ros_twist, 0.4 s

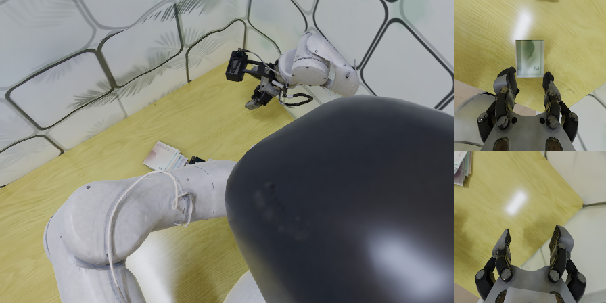R 509 -250 97, 38 34 -86, 67 -74 0, 83. L 309 -44 104, 21 14 -97, 52 -85 -1, 51. Camera 114 87 1049, 29 -19 -94, -55 -84 0

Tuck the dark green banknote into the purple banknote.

right_twist: {linear: {x: 0.000, y: 0.000, z: 0.000}, angular: {x: 0.00, y: 0.00, z: 0.00}}
right_gripper: {position: 0.084}
left_twist: {linear: {x: 0.065, y: -0.012, z: -0.039}, angular: {x: -0.02, y: 0.02, z: -0.10}}
left_gripper: {position: 0.046}
